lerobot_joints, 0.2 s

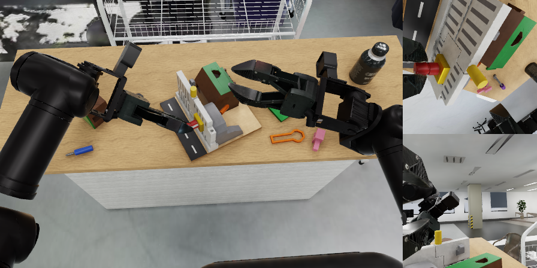R joints -26 -28 16 -80 -140 59 -17, 524 -32 311, 35 94 3, -2 4 -100, 52. L joints -52 33 -43 -78 38 72 -67, 485 71 176, -14 -83 -54, -67 -32 67, 18. Camera 136 55 827, 45 -2 -89, -5 -100 0
{"right_j1.pos": -25.6, "right_j2.pos": -28.4, "right_j3.pos": 16.2, "right_j4.pos": -79.8, "right_j5.pos": -140.4, "right_j6.pos": 58.6, "right_j7.pos": -16.9, "right_grip.pos": 55, "left_j1.pos": -52.1, "left_j2.pos": 32.6, "left_j3.pos": -42.7, "left_j4.pos": -77.7, "left_j5.pos": 38.4, "left_j6.pos": 71.7, "left_j7.pos": -67.2, "left_grip.pos": 19}

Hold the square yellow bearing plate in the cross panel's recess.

{"right_j1.pos": -25.6, "right_j2.pos": -28.4, "right_j3.pos": 16.2, "right_j4.pos": -79.8, "right_j5.pos": -140.4, "right_j6.pos": 58.6, "right_j7.pos": -16.9, "right_grip.pos": 55, "left_j1.pos": -53.5, "left_j2.pos": 31.5, "left_j3.pos": -44.4, "left_j4.pos": -73.7, "left_j5.pos": 38.2, "left_j6.pos": 71.4, "left_j7.pos": -69.9, "left_grip.pos": 0}
